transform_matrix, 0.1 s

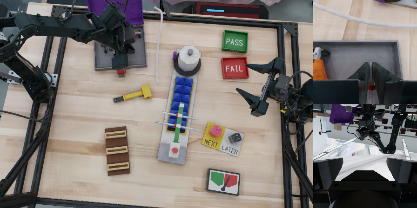R 56 -224 193, 32 95 3, -94 32 -8, 80. L 192 152 46, 9 -57 -82, -99 -16 0, 6. Camera -258 27 964, 26 2 -97, 8 -100 0
right matrix: 0.084 -0.943 0.322 0.056 0.007 0.324 0.946 -0.224 -0.996 -0.077 0.034 0.193; gripper: 0.080
left matrix: 0.131 -0.987 0.089 0.192 -0.805 -0.158 -0.571 0.152 0.578 0.003 -0.816 0.046; gripper: 0.006

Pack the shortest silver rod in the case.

right matrix: 0.084 -0.943 0.321 0.056 0.007 0.323 0.947 -0.224 -0.996 -0.077 0.034 0.193
left matrix: 0.137 -0.986 0.093 0.192 -0.804 -0.165 -0.571 0.166 0.578 0.003 -0.816 0.040; gripper: 0.000
